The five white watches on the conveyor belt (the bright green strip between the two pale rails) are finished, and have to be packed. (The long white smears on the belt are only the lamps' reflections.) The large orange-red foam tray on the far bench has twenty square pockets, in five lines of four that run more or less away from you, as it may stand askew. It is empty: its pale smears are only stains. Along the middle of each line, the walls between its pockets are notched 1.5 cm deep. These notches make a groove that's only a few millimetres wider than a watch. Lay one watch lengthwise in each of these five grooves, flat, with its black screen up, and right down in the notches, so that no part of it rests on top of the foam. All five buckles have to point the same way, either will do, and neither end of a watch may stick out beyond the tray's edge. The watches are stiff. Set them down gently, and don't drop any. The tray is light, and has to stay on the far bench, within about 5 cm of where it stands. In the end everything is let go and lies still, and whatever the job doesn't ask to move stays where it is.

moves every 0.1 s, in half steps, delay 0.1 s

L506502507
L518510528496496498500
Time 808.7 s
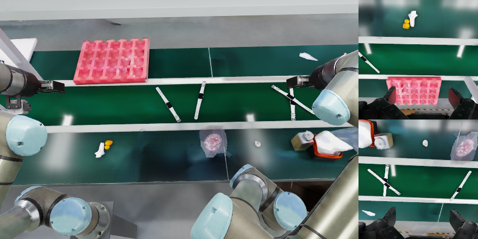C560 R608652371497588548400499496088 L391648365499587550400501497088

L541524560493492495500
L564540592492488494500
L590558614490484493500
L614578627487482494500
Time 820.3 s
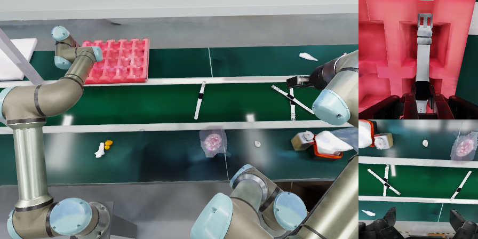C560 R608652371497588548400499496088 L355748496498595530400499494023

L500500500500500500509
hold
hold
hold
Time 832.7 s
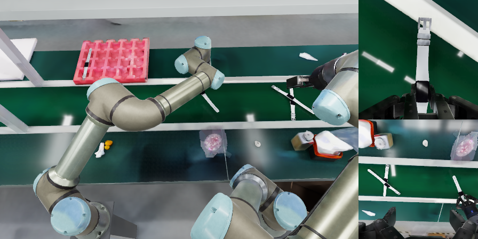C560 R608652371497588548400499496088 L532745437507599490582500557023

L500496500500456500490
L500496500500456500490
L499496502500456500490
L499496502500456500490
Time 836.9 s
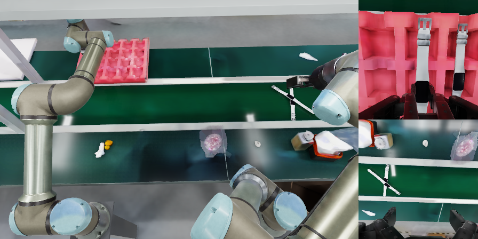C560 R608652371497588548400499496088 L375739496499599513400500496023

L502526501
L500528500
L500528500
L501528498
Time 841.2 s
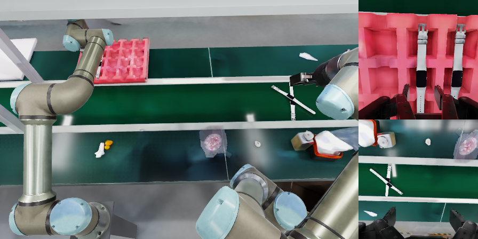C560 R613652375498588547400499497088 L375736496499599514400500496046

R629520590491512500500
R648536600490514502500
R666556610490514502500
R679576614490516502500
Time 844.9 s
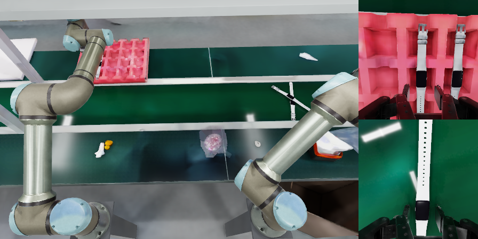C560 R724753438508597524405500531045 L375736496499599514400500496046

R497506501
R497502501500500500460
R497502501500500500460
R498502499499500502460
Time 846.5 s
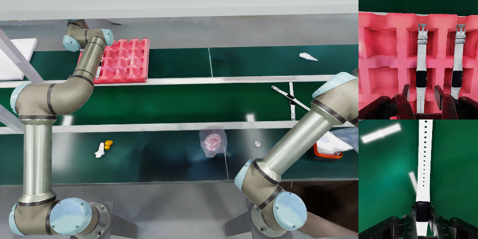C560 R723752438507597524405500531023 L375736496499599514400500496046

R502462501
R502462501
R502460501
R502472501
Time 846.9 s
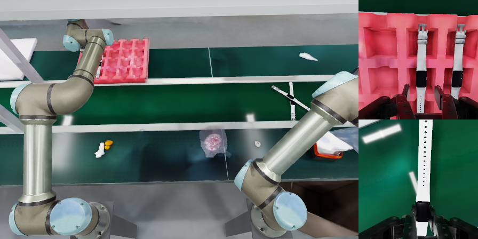C560 R723746437507597524405500531023 L375736496499599514400500496046

R502484501
R502492501
R502492501
R502494501
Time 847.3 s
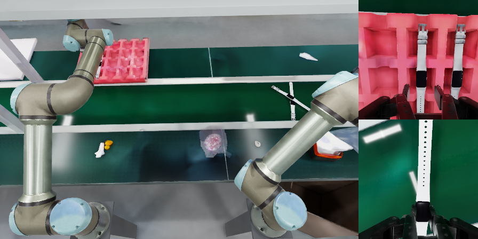C560 R723744438508597524405500531023 L375736496499599514400500496046

hold
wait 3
R489500506500496500490
R456500524498486499490
R406502550498470499490
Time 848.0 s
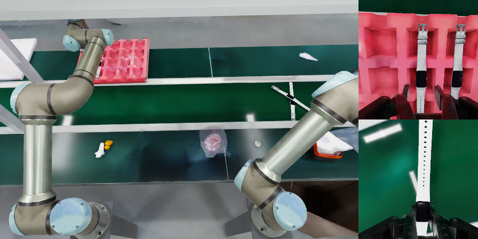C560 R722743438508597524404500529023 L375736496499599514400500496046

R352506572496452500490
R306506583496438500490
R264504588494426499490
R227504583494416499490
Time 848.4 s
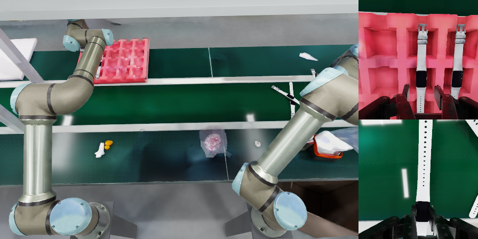C560 R695743451501597523400501498023 L375736496499599514400500496046

R195504571494406499490
R299504538496438498490
R286504524498434499490
R246504510498422499490
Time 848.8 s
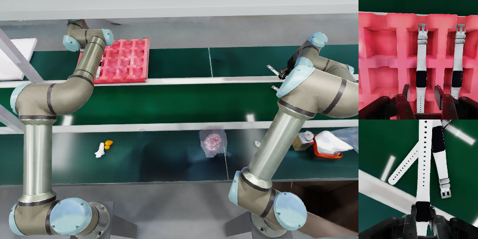C560 R649743463491598518413501451023 L375736496499599514400500496046

R274504507497432501490
R280502488497432501490
R250504466497420501490
R277502469499430502490
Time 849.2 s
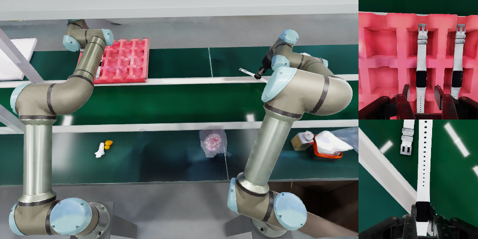C560 R607744463484598511443500418023 L375736496499599514400500496046

R296502452499434502490
R277502430498424504490
R303502437499434502490
R326502430499440502490
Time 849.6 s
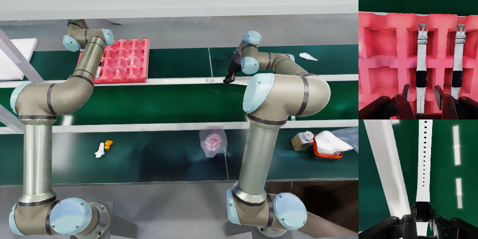C560 R564744453480598502489499401023 L375736496499599514400500496046

R322504413499436502490
R276502379498416504490
R316500386499430506490
R355500399499442506490
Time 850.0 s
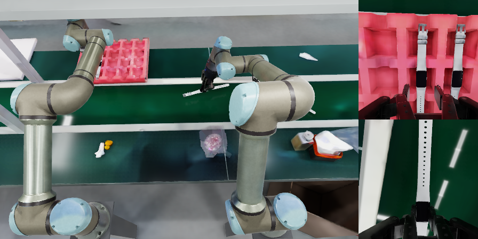C560 R530744437479598493531499405023 L375736496499599514400500496046

R397502422498458504490
R439502449499474502490
R475502478500490500490
R494502493
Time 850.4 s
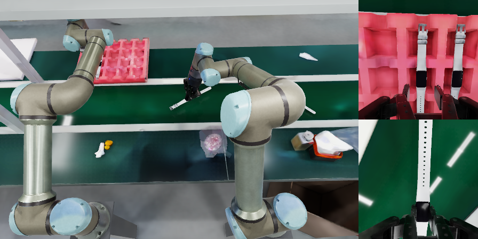C560 R513743424480597487554500416023 L375736496499599514400500496046

R499504497
R499504497
R499504497
hold
hold
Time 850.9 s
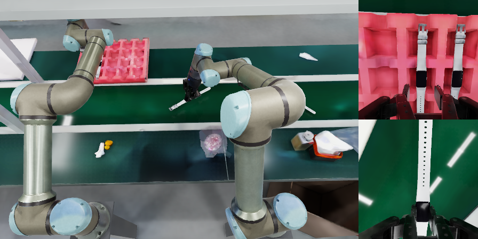C560 R512744424480597487554500416023 L375736496499599514400500496046

R500510500
R499518502
R499524502
R498524499
R499524497
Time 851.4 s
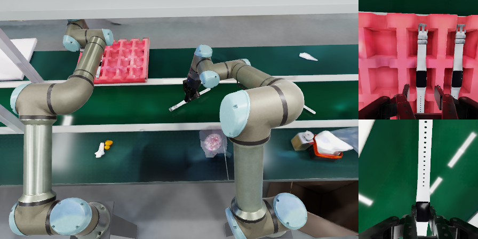C560 R512746424480597488554500416023 L375736496499599514400500496046

R501524498
R500526500
R500526500
R500522500
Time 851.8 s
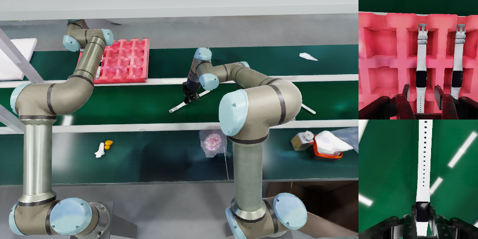C560 R512750424480597488554500416023 L375736496499599514400500496046

R501518498
R501514498
R501510498
R500506500
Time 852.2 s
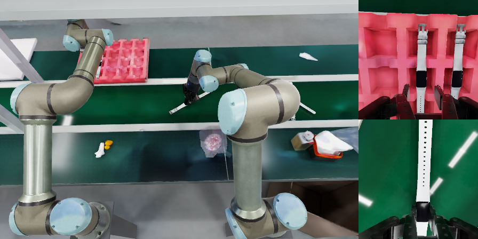C560 R512753424480597488554500416023 L375736496499599514400500496046

R500506500
R500504500497500501514
R500502500497500501509
R500502500499500502509
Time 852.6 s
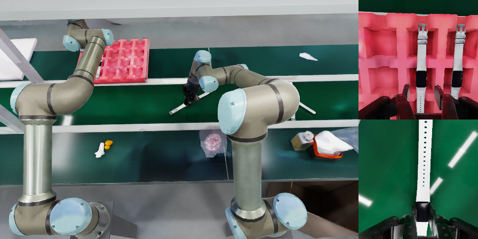C560 R512753424480597487554500416025 L375736496499599514400500496046

R504502502
hold
hold
hold
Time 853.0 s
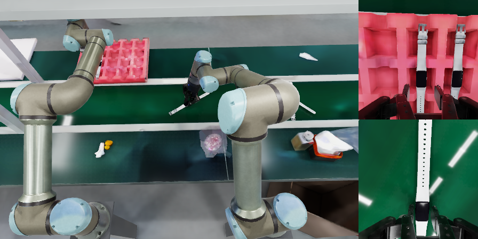C560 R512754424479597487554500416031 L375736496499599514400500496046

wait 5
R499488502
R499478502
R500472500
R501472498
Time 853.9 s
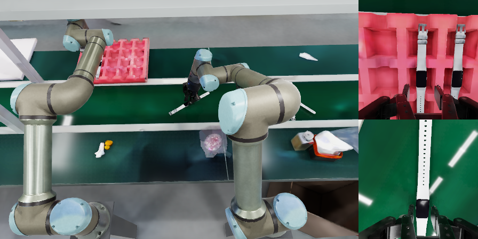C560 R512751424479597487554500416031 L375736496499599514400500496046

R501472498
R500472500
R498472499
R498472499
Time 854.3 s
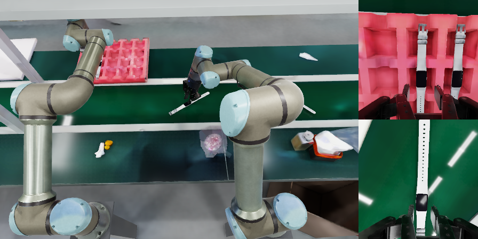C560 R512746424479597487554500416031 L375736496499599514400500496046

R498472499498500499514
R500472500498500499514
R500482500500500500514
R499492497
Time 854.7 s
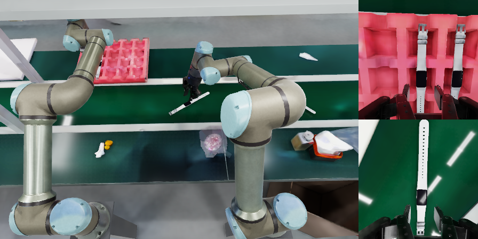C560 R512741424479597486554500416044 L375736496499599514400500496046

hold
R499502497
R499504497
R499504497
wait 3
R515502506498504499500
R554502526499516497500
R614500555499532497500
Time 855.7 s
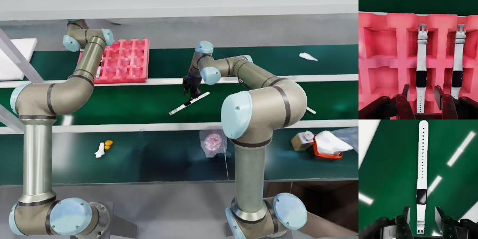C560 R514741425479597487553500415045 L375736496499599514400500496046

R676500578501548498500
R729498586501562498500
R771498580501574498500
R804496564501580498500
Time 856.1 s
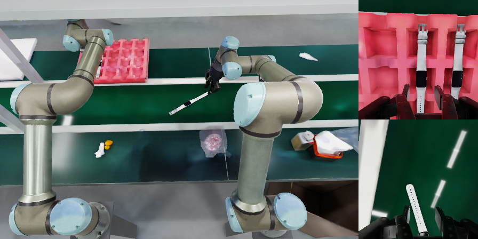C560 R546741438477597494523499403045 L375736496499599514400500496046

R701496534501552498500
R709498516501554498500
R743498500501562498500
R715498499501554498500
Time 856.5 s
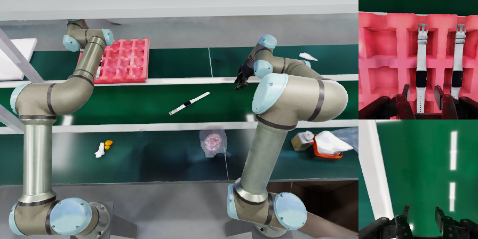C560 R589741444477597503484499401045 L375736496499599514400500496046

R699496481501552498500
R712498465501556498500
R770496442500572500500
R720496438500560500500
